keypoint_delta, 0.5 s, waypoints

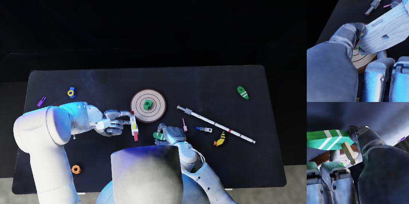R 12 1203 303, -47 87 17, -31 1 -95, 27, tips -46 -76 201, -45 -114 201, -26 -75 100, -5 -78 94, 13 -85 83. L -101 1118 357, 98 10 15, -4 93 -37, 33, tips -44 76 196, -46 121 198, -25 76 99, -4 79 94, 15 84 84. Camera 1231, -1 93 36, 100 1 0

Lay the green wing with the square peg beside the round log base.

R499508500491499473509499525i500501500 L500499500500471511498532487t500499500i501498500
